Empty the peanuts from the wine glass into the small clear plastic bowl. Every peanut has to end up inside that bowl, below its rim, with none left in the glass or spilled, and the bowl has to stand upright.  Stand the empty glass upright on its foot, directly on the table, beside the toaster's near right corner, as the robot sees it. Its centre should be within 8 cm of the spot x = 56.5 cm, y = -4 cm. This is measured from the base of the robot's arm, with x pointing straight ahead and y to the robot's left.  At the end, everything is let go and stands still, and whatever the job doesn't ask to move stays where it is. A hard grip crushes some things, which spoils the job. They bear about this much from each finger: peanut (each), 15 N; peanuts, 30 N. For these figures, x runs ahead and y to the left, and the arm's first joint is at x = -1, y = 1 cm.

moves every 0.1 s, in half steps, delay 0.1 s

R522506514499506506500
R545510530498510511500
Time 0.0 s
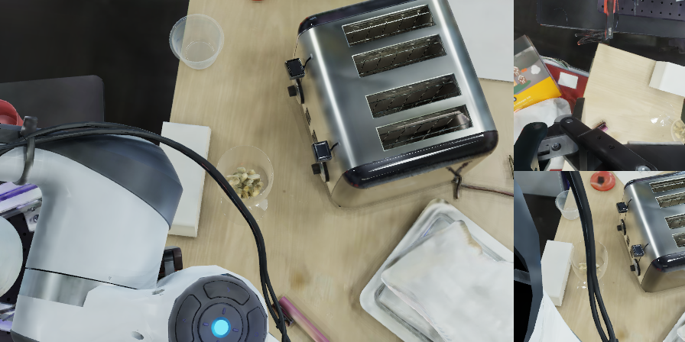C576 R477706260477597506485490598088e380603280

R568518543497518517500
R585524551497522521500
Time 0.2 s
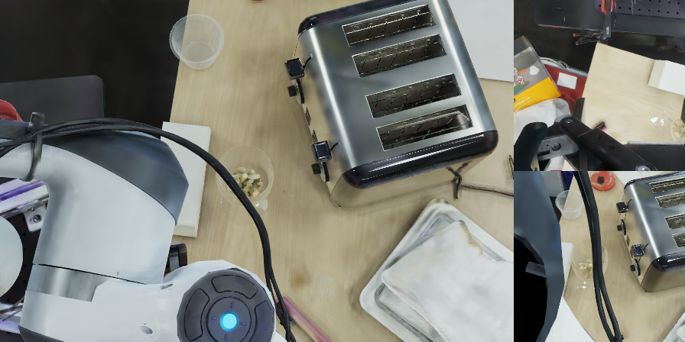C576 R479706262476597506487490599088e383603280

R588526549497522524500
R589532546496524527500
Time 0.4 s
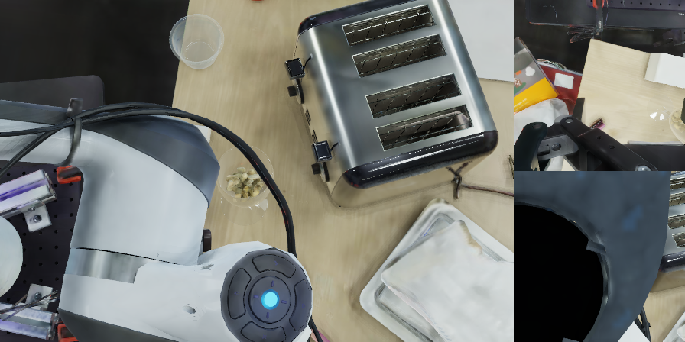C576 R484708266473596507492491599088e390602280

R589534546497526528500
R590536548498528530500
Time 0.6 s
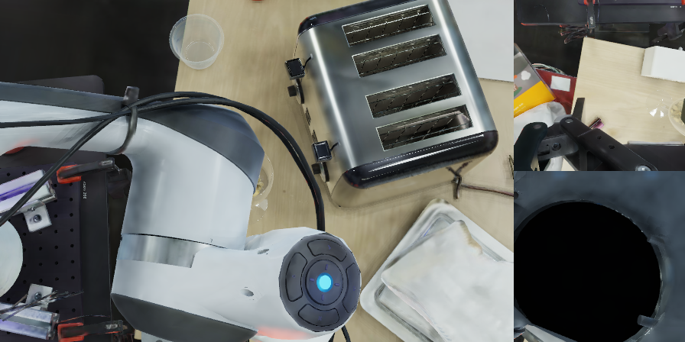C576 R489710270468594508498491600088e400602281

R570526535498522523500
R567532535500522524500
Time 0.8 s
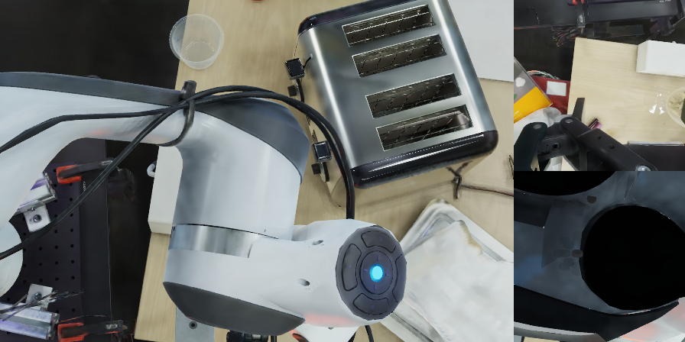C576 R494713273463592510505492600088e409603282

R566538537499526527500
R563536537501528526500
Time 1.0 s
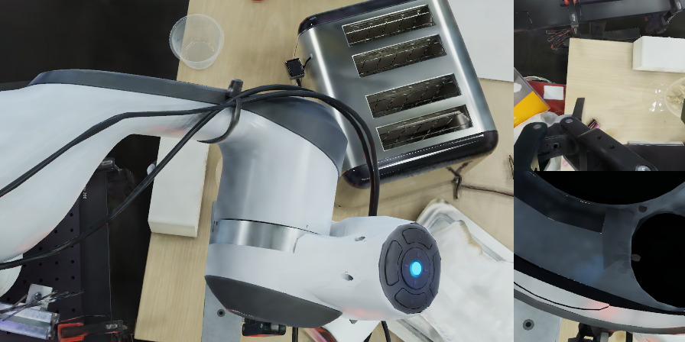C576 R498716276459590511510492599088e418605283

R566548540501530531500
R565560543503534534500
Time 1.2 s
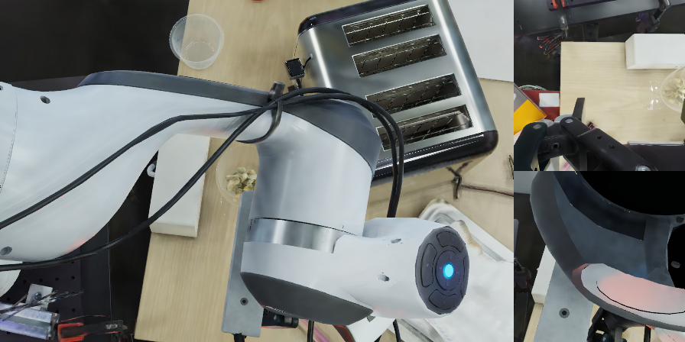C576 R502719279454588514517493598088e425607284

R555550535503528529500
R553560532506530530500
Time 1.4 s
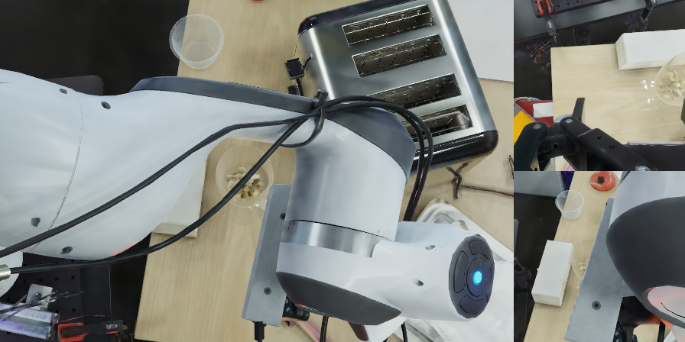C576 R505723282449584519525493597088e434611285

R547566531507534532500
R539548522506528527500
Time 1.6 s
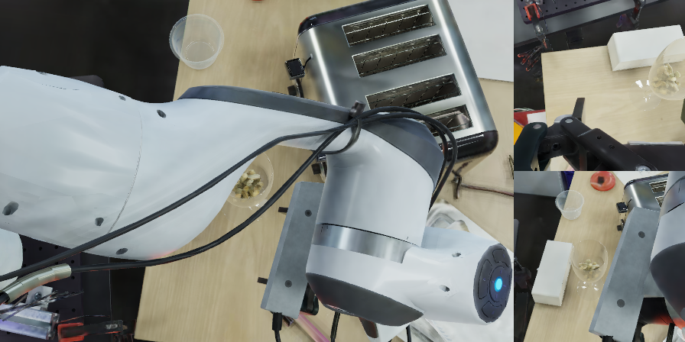C576 R507728285445580523532494595088e441616285

R533558521509530528500
R531564525511534531500
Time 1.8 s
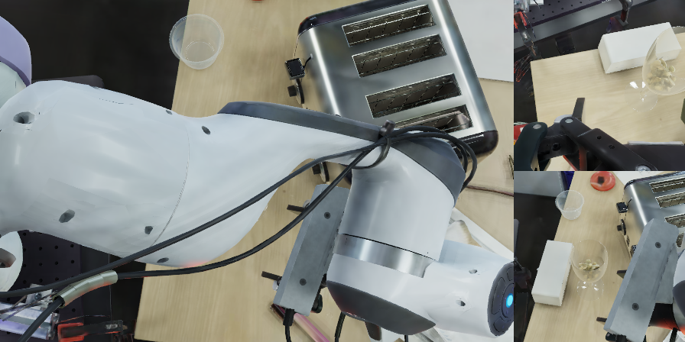C576 R509733286441576529539495592088e448620285

R526548521510528525500
R522558522511530527500
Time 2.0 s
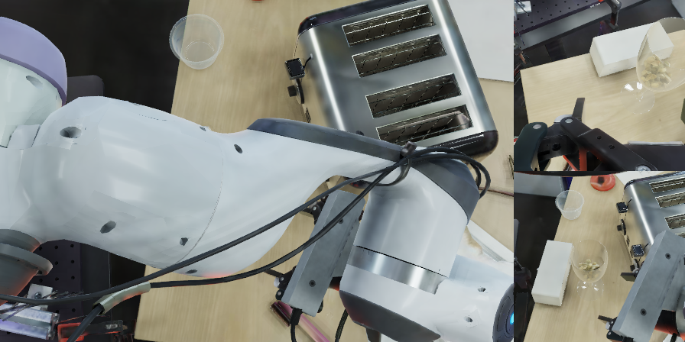C576 R510737288439571535546495589088e453625284

R517566525515532529500
R515548522511526524500
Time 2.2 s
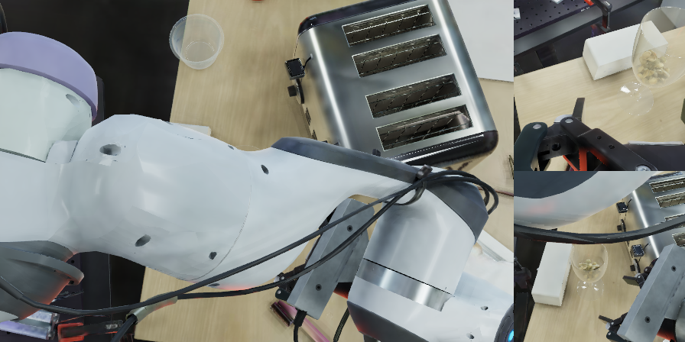C576 R511742289437566541552496586088e457630283

R512556521514530524500
R508562523516534528500
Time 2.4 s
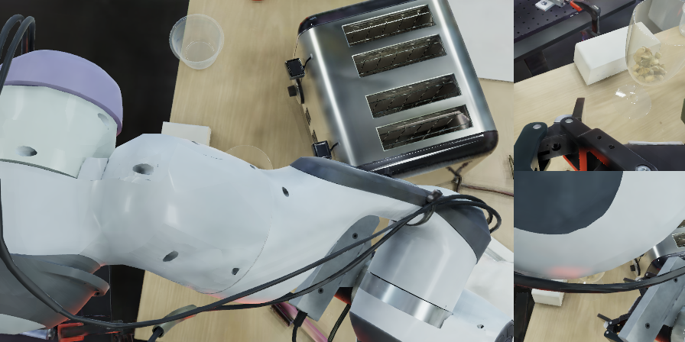C576 R511747291436561547557497582088e461634281

R509546520515528522500
R503554522517530522500
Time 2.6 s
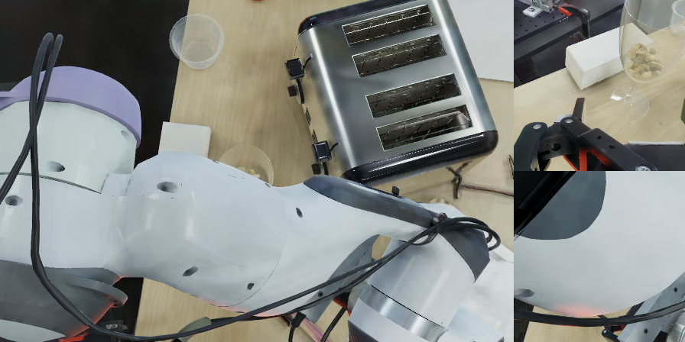C576 R510752292437556554564498577088e464638280

R501556526518530524500
R502544525516526520500
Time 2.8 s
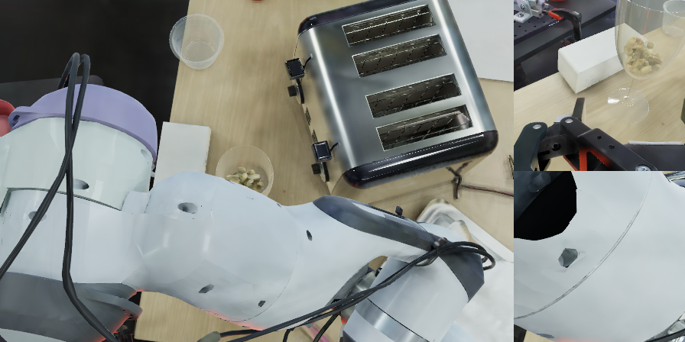C576 R509757294438551560569498573088e466643278

R501542523516524520500
R505534521516522516500
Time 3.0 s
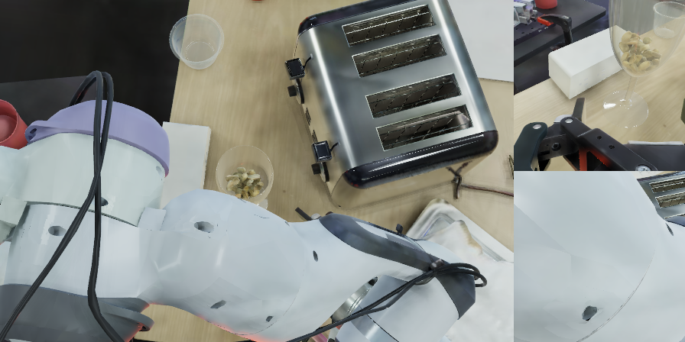C576 R508761295440545566573498568088e468647276

R505528521514522514500
R507520517513520513500
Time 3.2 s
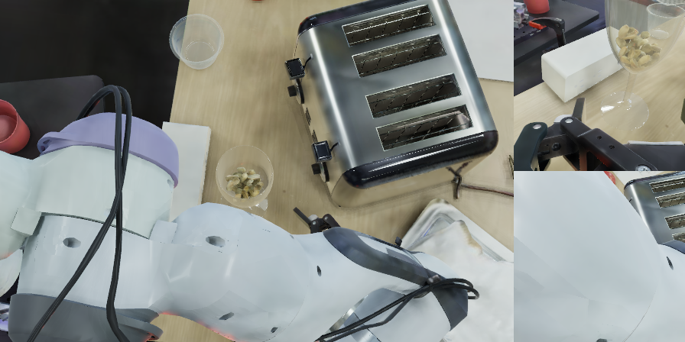C576 R507765297441541570576499565088e469650274

R506514516511518512500
R507510514509514510500
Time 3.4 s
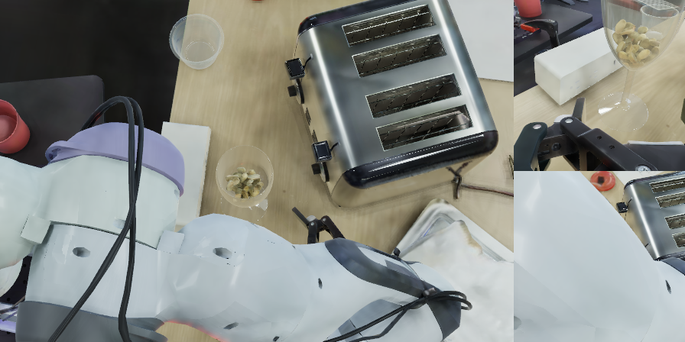C576 R507767298444538573579499561088e470652273

R507508514509512510500
R507506514508512509500
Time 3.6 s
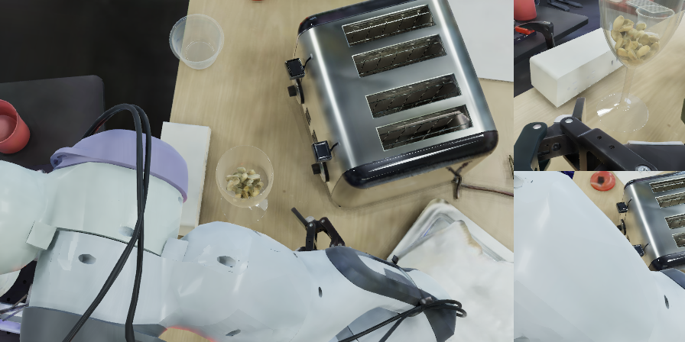C576 R506769299445535576581499559088e471654272

R509506513508512509500
R508506512508512509500
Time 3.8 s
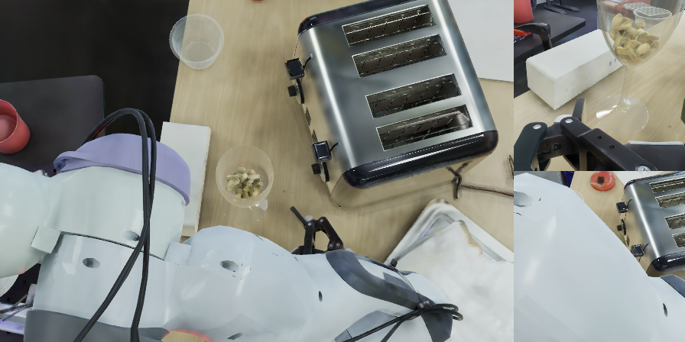C576 R506770300446534577582499558088e471655271

R510502508507510507500
R511498505506508506500
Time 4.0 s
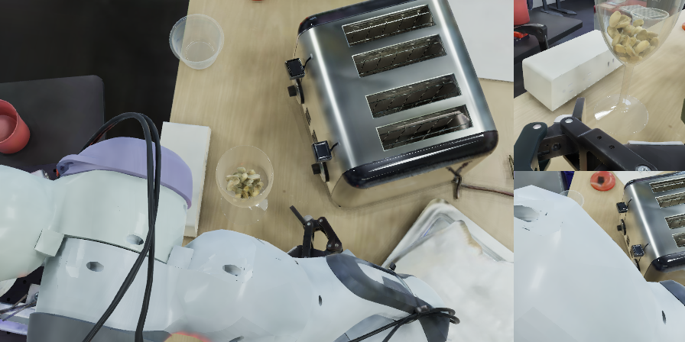C576 R506771300447532578583500556088e471656271

R512492504505506504500
R514490503505504504500
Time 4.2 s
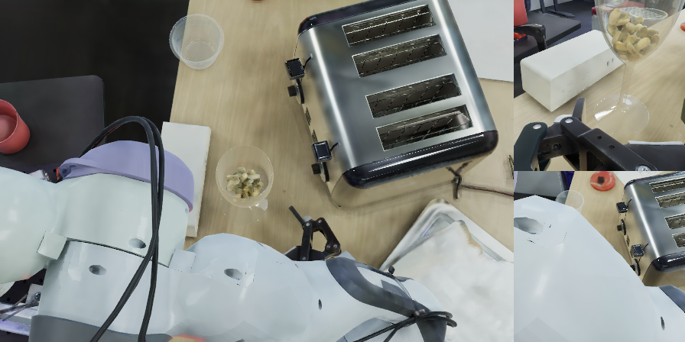C576 R505771301448531579583500555088e471657270

R514488503502504503500
R511490502502504503500
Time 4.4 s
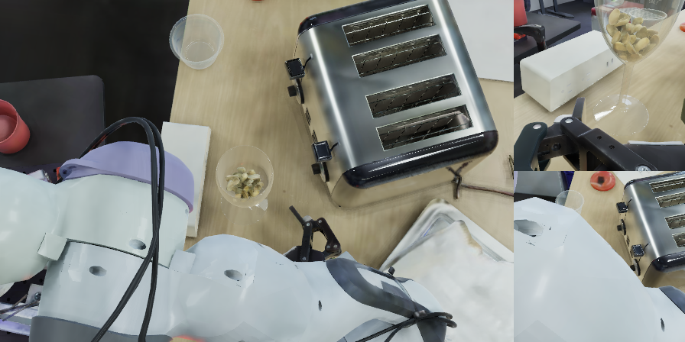C576 R506771301448531579583500555088e471657270

R511492502502504503500
R511492502502504503500
R511492502502504503500
R511492502502504503500
R511492502502504503500
R508492502502504503500
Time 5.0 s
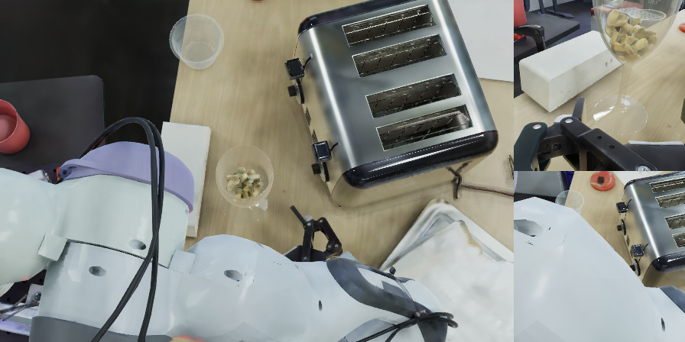C576 R506771301448531580584500555088e471657270

R506494501
hold
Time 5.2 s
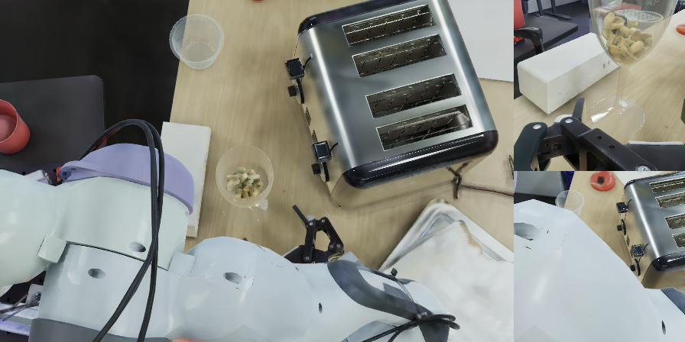C576 R507770301448530580584500554088e471657270

hold
hold
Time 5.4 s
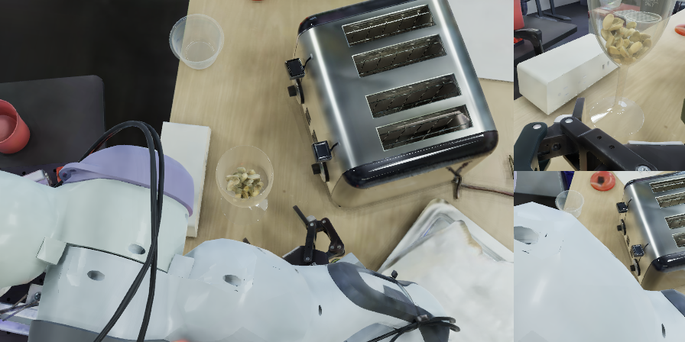C576 R507770301449530581584500554088e471657269

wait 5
R489504512
R476510526
R464516539500500500485
R456520546500500500485
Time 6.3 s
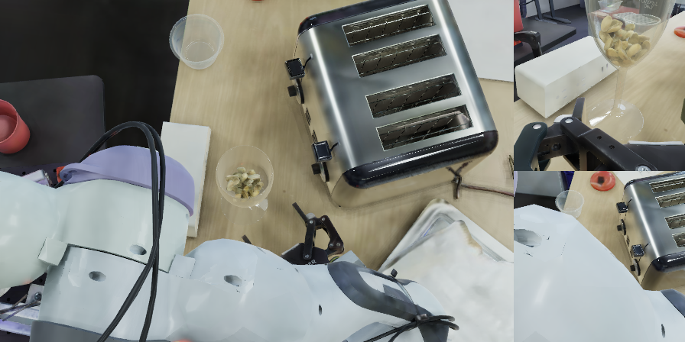C576 R506770303448528581584500554087e471657270

R459520540498500497486
R462518537497500495480
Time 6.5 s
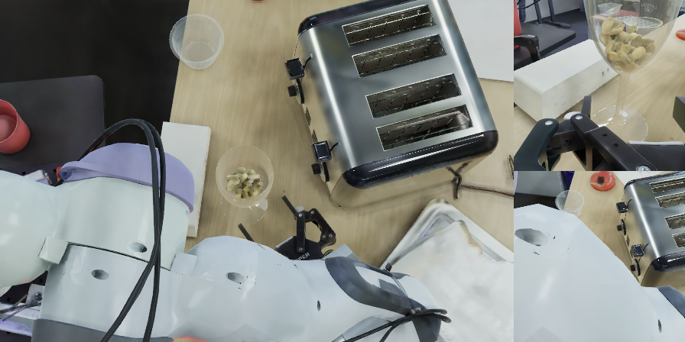C576 R504771306448526581585501553074e472657270

R467514530496500493484
R469510526496500493487
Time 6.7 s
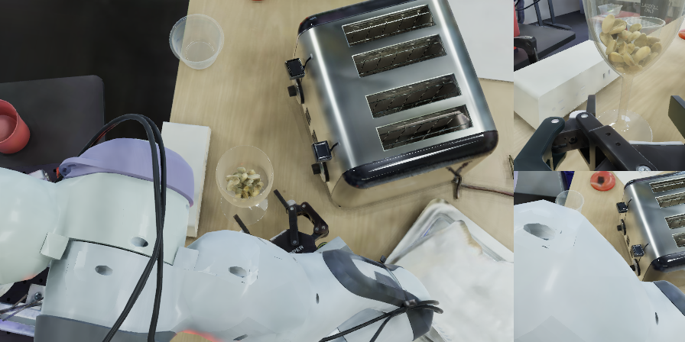C576 R502773308448526581585502553065e472657271

R471506522496500491500
R475504520496498491484
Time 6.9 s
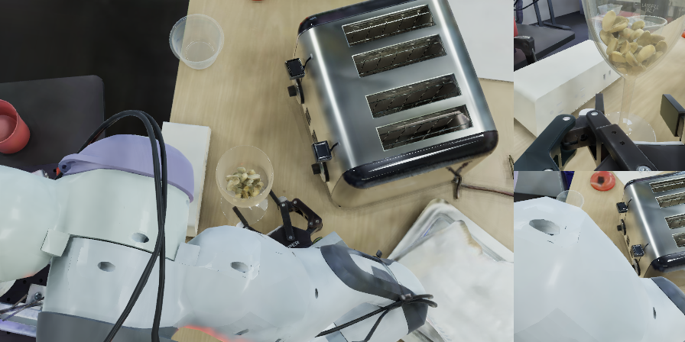C576 R500774310448525582585503553056e472657272

R476502518496498491484
R478502517496498491487
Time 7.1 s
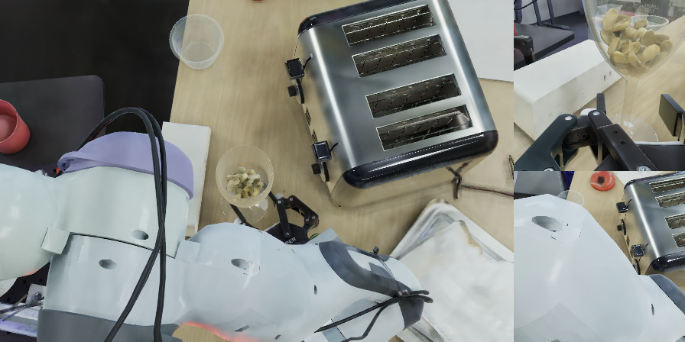C576 R499775312448525582585502553049e472657273

R478502517494500492500
R478500515494500492500
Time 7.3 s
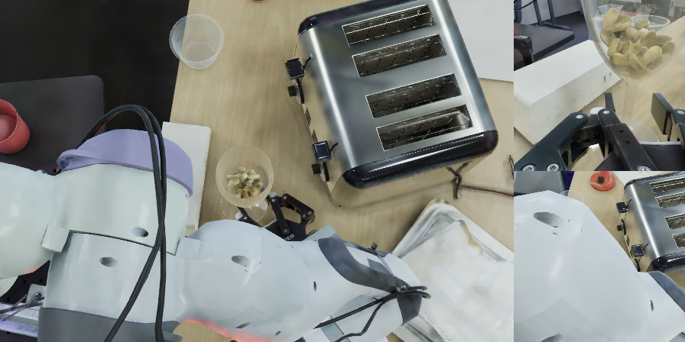C576 R499775313448525581585502553040e472657273

R480498509496500491500
R483496504496498491500
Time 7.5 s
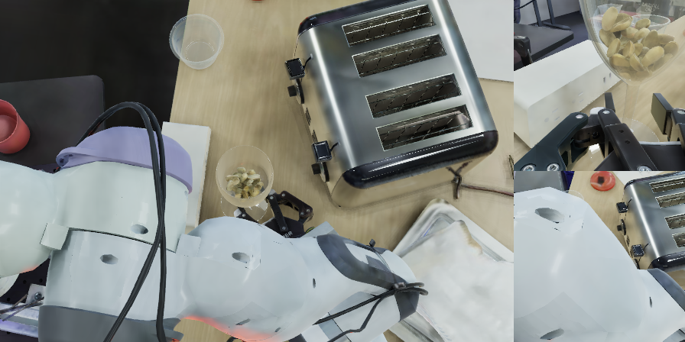C576 R498775314448525582585503553040e472657274

R487496502496498491500
R488498501496498491500
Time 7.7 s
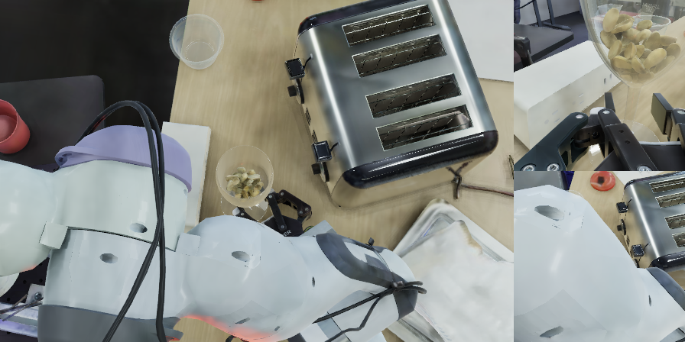C576 R498775314448525582585502553040e472656274

R487498502496498491500
R486498500496498491500
R486498500494498492500
R486498500494498492500
R486498500494498492500
R487498502494498492500
R487498502494498492500
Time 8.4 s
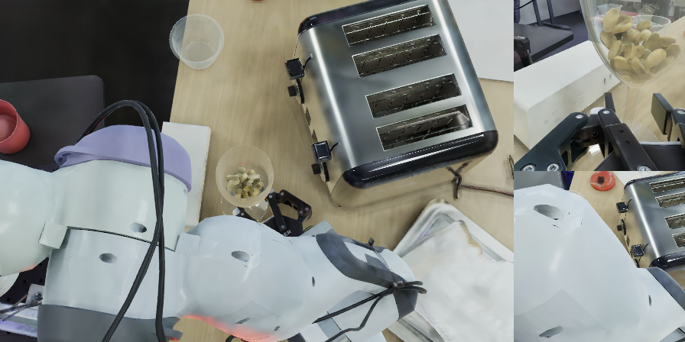C576 R498775314448526582585502553040e472656274

R486496500496498493500
R486498500498498494500
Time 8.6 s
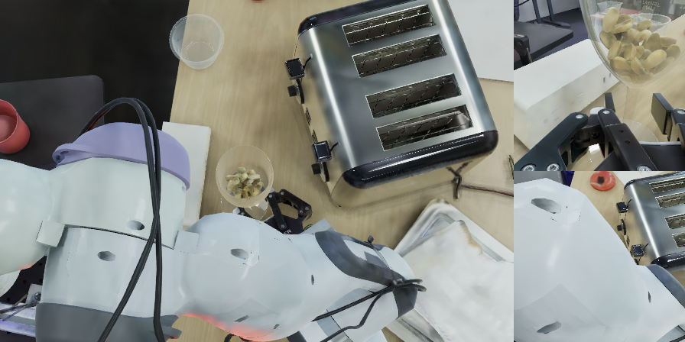C576 R498775314448527581585502553040e472655274

R484500498
R487500499
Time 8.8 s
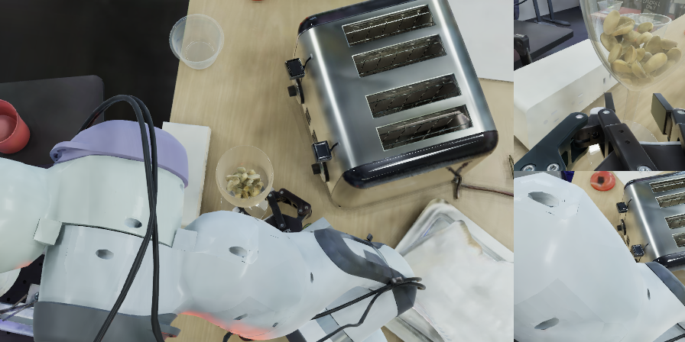C576 R498775315448528581585501553040e471655274

R489500498
R492500498
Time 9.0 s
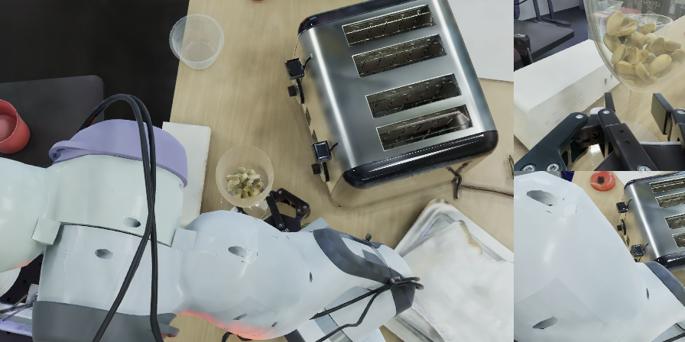C576 R497775315448528581585501553040e471654274

R493500497
R493500497
R493500497
R493500497
R493500497
R493500497
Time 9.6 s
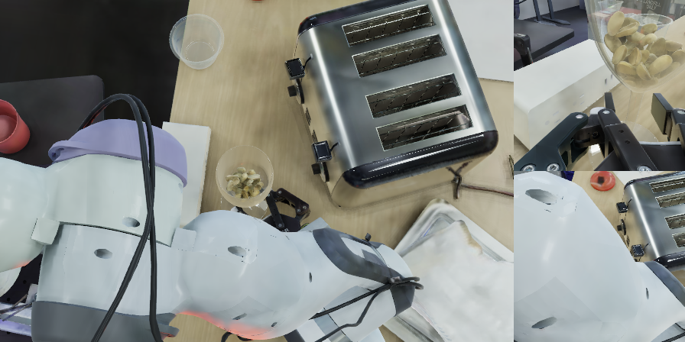C576 R497775315449528581585500553040e471654274

R493500497
R494500499
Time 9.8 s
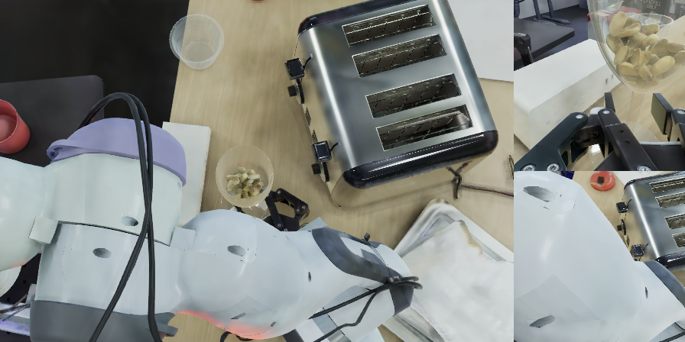C576 R497775315449528581584500554040e471653275

hold
hold
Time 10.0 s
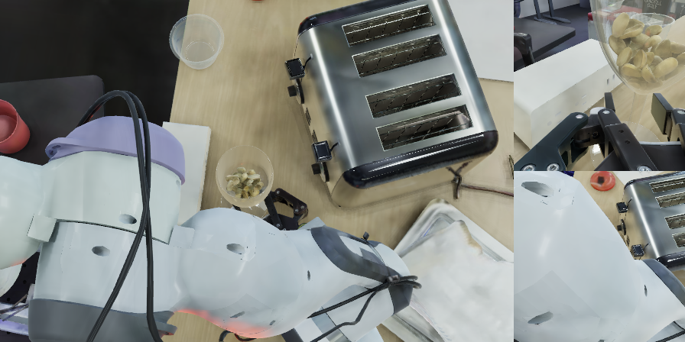C576 R496775314449529581584500554040e471653275

hold
hold
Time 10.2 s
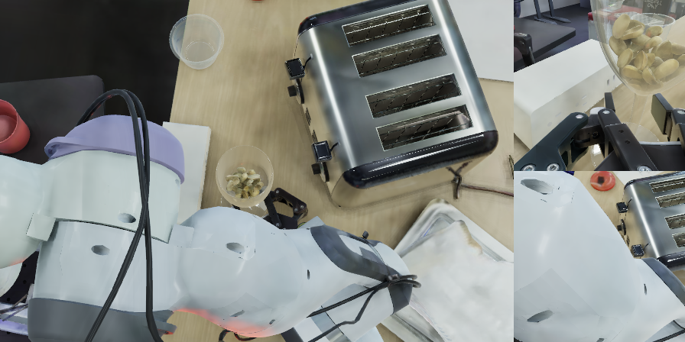C576 R496775315449529581584500554040e471653275

hold
R503502501498500501494
R507502503498500501494
R507502503500500500485
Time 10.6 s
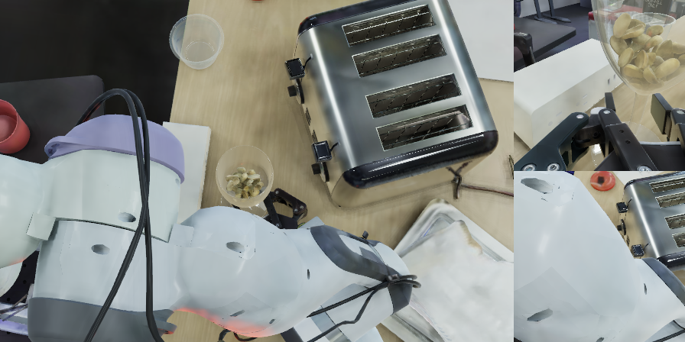C576 R496775314449529581584500554037e471653275

R507502503500500500490
R507500503500502500492
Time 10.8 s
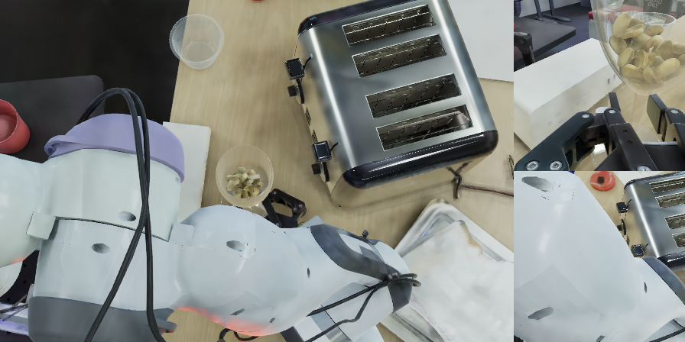C576 R496775315448529581584500554028e471653275

R507500503
R506500501
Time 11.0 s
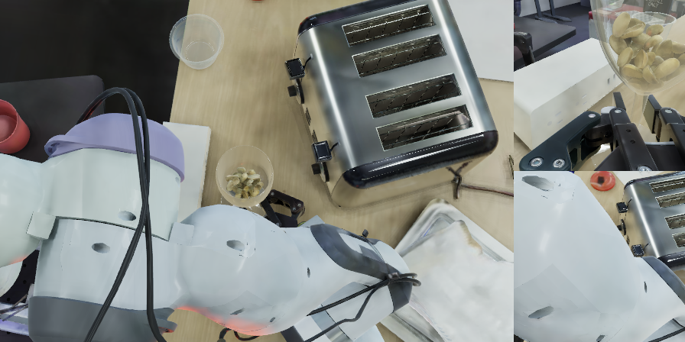C576 R496775315448529580584500554024e471653275

R506500501
R506500501
R507500503
R507500503
R507500503
R506500501501502502476
R506500501501500502476
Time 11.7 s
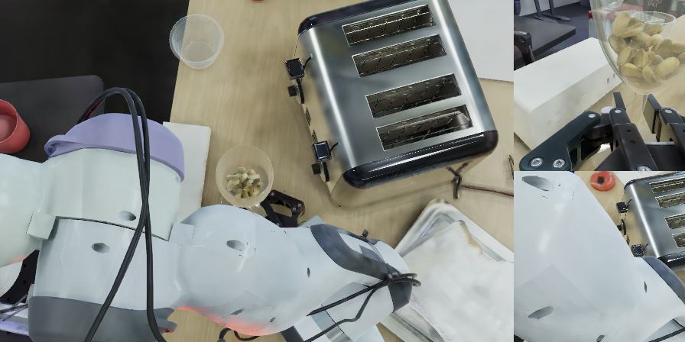C576 R496775315449529581584500554022e471653275

R506500501501500502479
R506500501501500502488
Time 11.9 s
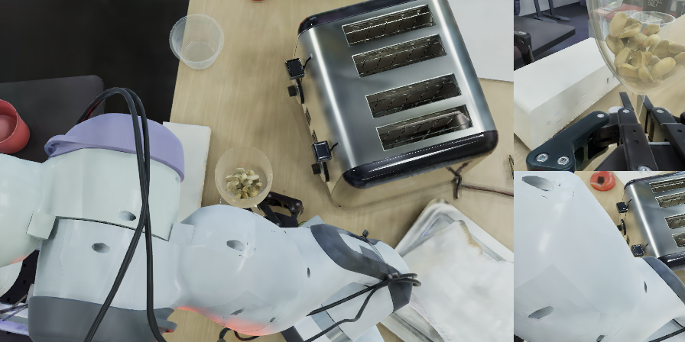C576 R496775315449529581584500554011e471653275

R506500501501500502490
R506500501501500502490
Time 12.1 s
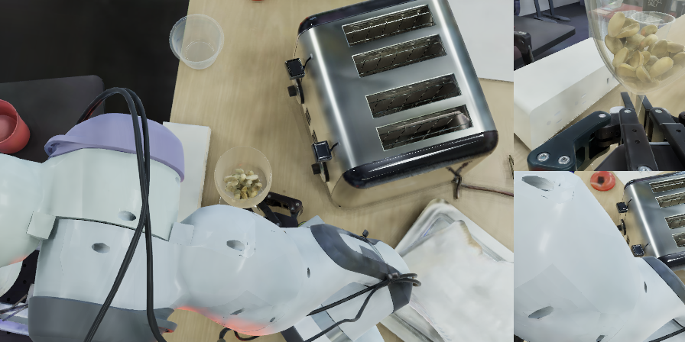C576 R496775315449529581584500554010e471653275

R506500501501500502490
R506500501
R504500502
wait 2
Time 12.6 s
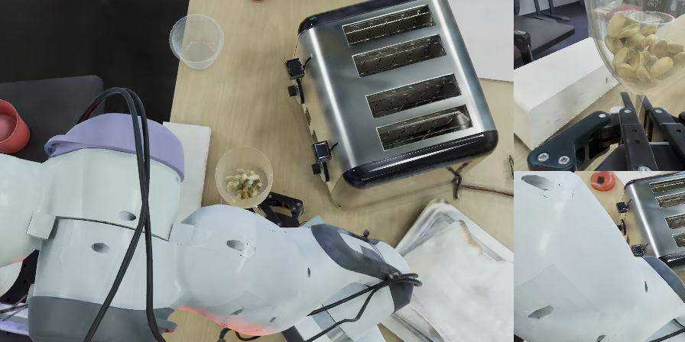C576 R497775315449530581584499554010e471653275

R501480502492500503490
R499458503484500501490
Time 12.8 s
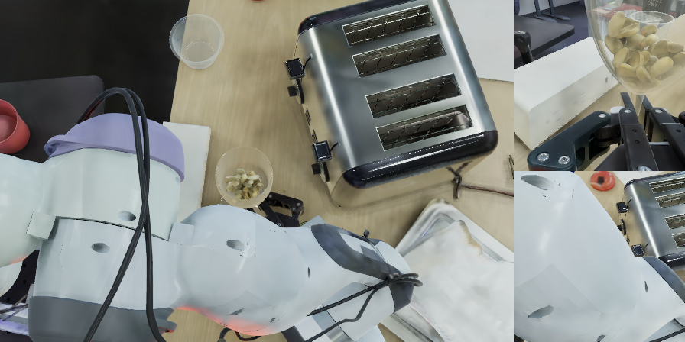C576 R497775315449530581584500554010e471653275

R497434502471498500490
R489412502461498500490
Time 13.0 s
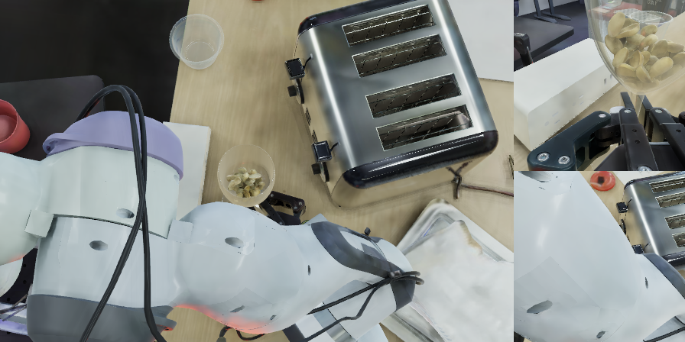C576 R498774315449531580584502554010e470651276

R476402504451496499490
R463400503446494498490
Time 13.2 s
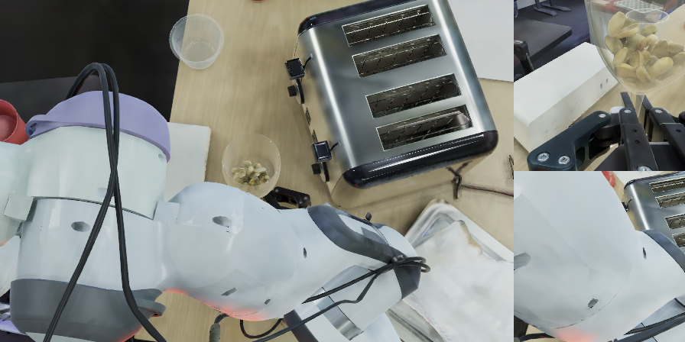C576 R499769315449538577584506553010e467645279

R453412505443494497490
R446424505443494497490
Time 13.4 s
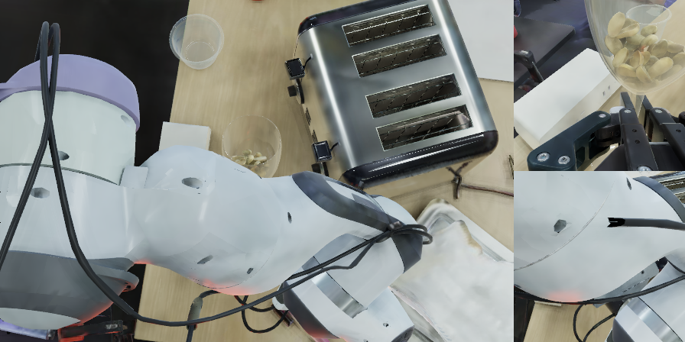C576 R499762316448547571584513553010e462636284

R442442507443496497490
R442456507444496499490
